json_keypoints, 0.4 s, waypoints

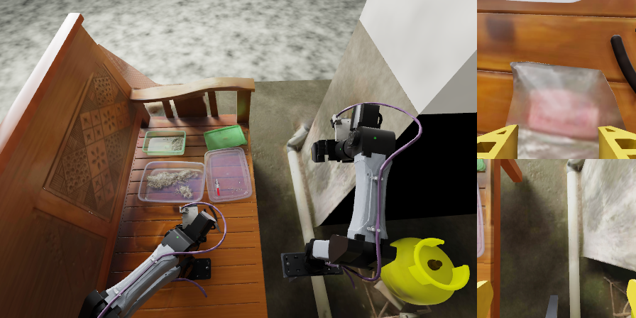R 271 -276 318, 47 1 -88, 0 -100 -1, 93. L 144 203 37, 54 13 -83, 11 -99 -8, 47. Camera -155 45 971, 54 -3 -84, -5 -100 0
{"right": {"points": [214.2, -277.0, 424.2, 270.9, -219.4, 319.0, 271.0, -332.4, 317.9]}, "left": {"points": [78.6, 187.8, 136.5, 147.5, 170.1, 34.2, 140.0, 236.6, 39.7]}}

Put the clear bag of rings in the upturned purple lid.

{"right": {"points": [214.1, -277.0, 424.2, 270.8, -219.4, 319.0, 270.9, -332.4, 317.9]}, "left": {"points": [98.1, 118.0, 148.2, 176.5, 95.0, 54.8, 172.3, 157.5, 57.0]}}
